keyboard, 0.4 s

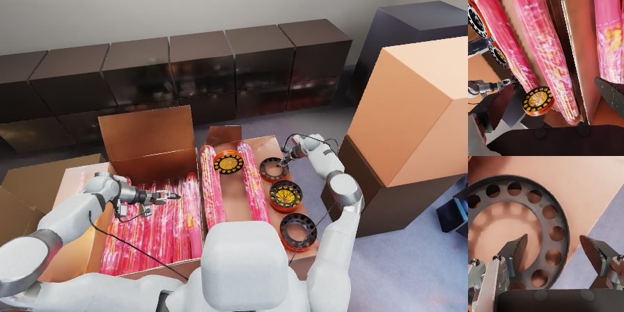R 240 1070 878, -34 88 34, 69 -1 72, 71. L -291 883 530, 63 71 31, -77 62 13, 99. Camera 1839, -3 75 66, 100 3 0

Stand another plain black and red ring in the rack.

R> f7 x52
